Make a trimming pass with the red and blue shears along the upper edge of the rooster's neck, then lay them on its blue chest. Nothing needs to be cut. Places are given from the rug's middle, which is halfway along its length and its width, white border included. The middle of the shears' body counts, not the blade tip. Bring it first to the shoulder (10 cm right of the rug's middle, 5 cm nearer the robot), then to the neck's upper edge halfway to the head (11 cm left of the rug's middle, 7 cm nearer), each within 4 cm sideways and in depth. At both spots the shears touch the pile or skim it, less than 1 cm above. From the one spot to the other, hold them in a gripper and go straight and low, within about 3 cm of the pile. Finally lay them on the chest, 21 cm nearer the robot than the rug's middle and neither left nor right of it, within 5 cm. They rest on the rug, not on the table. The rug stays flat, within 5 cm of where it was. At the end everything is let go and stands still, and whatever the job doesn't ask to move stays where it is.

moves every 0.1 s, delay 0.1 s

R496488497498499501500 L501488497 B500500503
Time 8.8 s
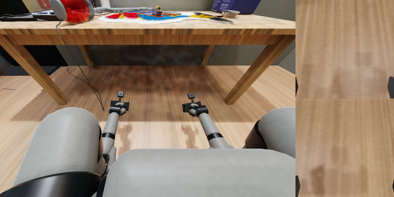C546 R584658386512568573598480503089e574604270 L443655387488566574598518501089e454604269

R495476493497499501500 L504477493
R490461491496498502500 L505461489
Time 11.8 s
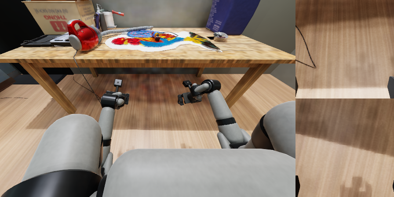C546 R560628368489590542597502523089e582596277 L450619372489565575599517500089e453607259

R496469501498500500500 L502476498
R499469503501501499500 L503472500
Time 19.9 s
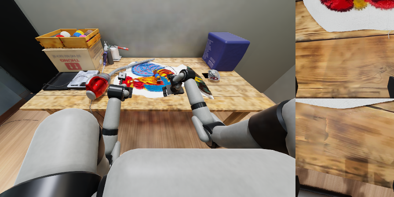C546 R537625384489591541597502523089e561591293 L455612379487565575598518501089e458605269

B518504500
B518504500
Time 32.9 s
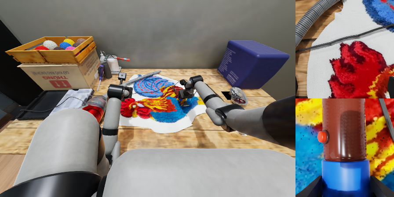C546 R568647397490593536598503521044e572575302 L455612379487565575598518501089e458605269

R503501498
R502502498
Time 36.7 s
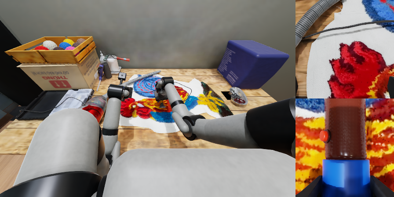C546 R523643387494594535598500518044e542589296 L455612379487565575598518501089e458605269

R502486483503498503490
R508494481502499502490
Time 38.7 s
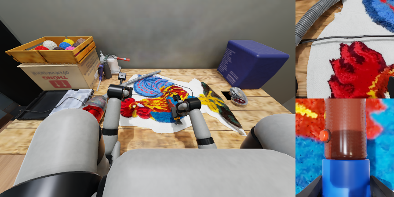C546 R546647357492590543598500519044e564609262 L455612379487565575598518501089e458605269

R493500499
R493499499
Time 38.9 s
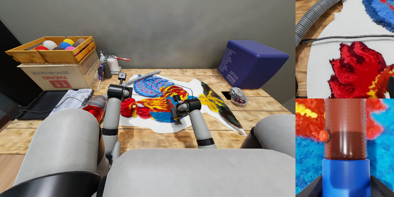C546 R546647357492590544598500519044e564609262 L455612379487565575598518501089e458605269

R493499499
R493499500
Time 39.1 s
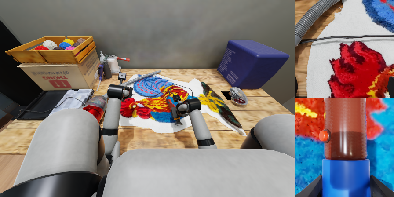C546 R546647357491590544598500520044e564609261 L455612379487565575598518501089e458605269

R492499500
R492499499
R493499500
R495499500
R496499500
R497499500
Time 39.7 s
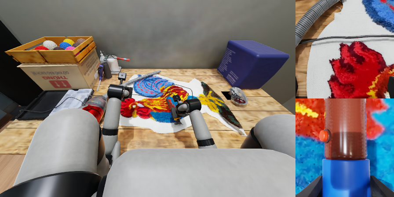C546 R546647357491590544598500520044e564609261 L455612379487565575598518501089e458605269

R497499499
R497499500
R498499500
R498499500
R498499500
R498499500
R498499500
R498498500
R499498500
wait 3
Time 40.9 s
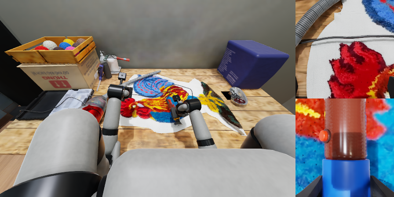C546 R545647357490589544598501520044e564609261 L455612379487565575598518501089e458605269

R499499499500500500530
R500499499500500500530
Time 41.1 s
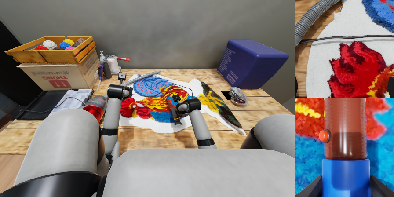C546 R545647357490589544598501520045e564609261 L455612379487565575598518501089e458605269

R500499500500500500527
R508499501500502498508
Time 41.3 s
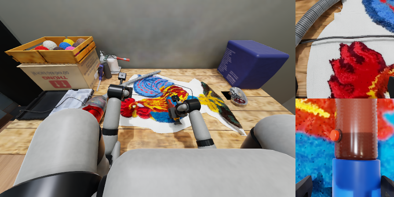C546 R543647356488589543598503521068e564609261 L455612379487565575598518501089e458605269

R507499501
R506499501
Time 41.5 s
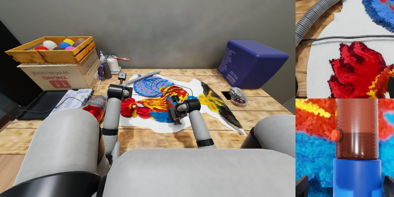C546 R543647356487589543598503521071e563609261 L455612379487565575598518501089e458605269

R505499501
R504492500
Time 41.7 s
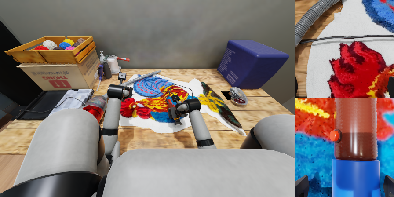C546 R544647356488589543598503521071e563609261 L455612379487565575598518501089e458605269

R503485499
R502475498503500500500
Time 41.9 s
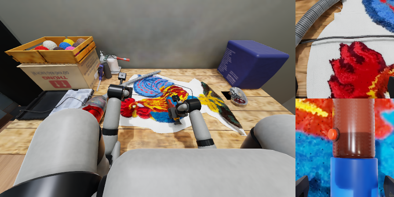C546 R544646356488590543598503521071e563609261 L455612379487565575598518501089e458605269

R502469498506500500500
R502469497507500500500
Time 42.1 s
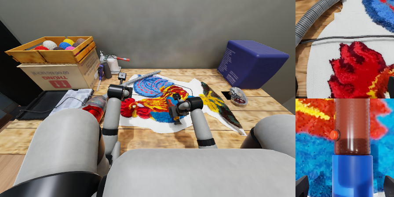C546 R544638357488587548598503521071e564609261 L455612379487565575598518501089e458605269

R503474493506500501500
R502476493506500501500
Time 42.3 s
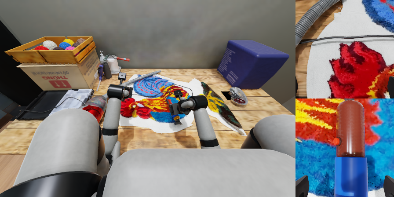C546 R544632356487584552598503521072e565609260 L455612379487565575598518501089e458605269

R502477494507500501500
R501488496504500500500
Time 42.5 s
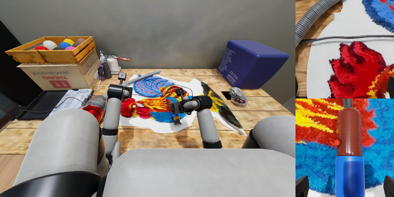C546 R544627355486582556598502521072e566609258 L455612379487565575598518501089e458605269

R502498497
hold
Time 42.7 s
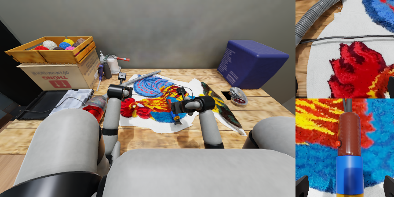C546 R545626354486581557598502521072e566610257 L455612379487565575598518501089e458605269

hold
hold
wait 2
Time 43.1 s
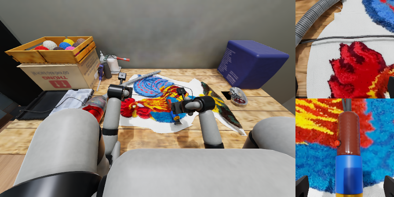C546 R545626354486581557598502521072e566610257 L455612379487565575598518501089e458605269

hold
hold
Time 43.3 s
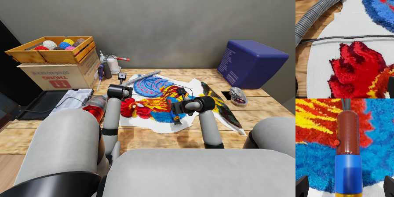C546 R545626354487581557598502521072e566610257 L455612379487565575598518501089e458605269

hold
hold
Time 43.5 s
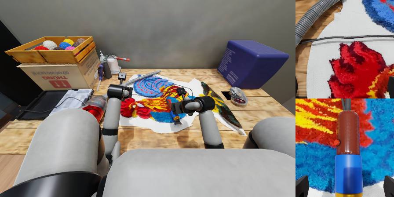C546 R545626354487581557598502521072e566610257 L455612379487565575598518501089e458605269

hold
hold
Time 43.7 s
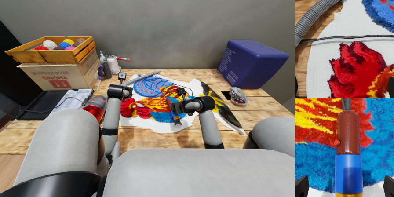C546 R545627354487581557598502521072e566610257 L455612379487565575598518501089e458605269

hold
hold
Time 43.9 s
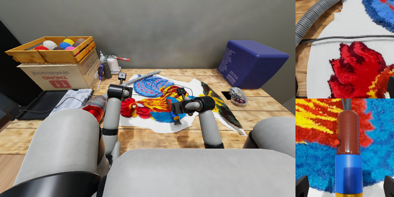C546 R545627354487581557598502521072e566610257 L455612379487565575598518501089e458605269

hold
hold
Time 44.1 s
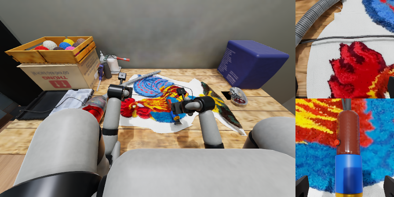C546 R545627354487581557598502521072e566610257 L455612379487565575598518501089e458605269

hold
hold
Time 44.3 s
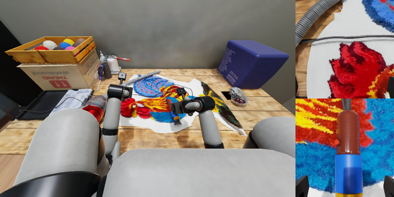C546 R545627354487581557598502521072e566610257 L455612379487565575598518501089e458605269

done
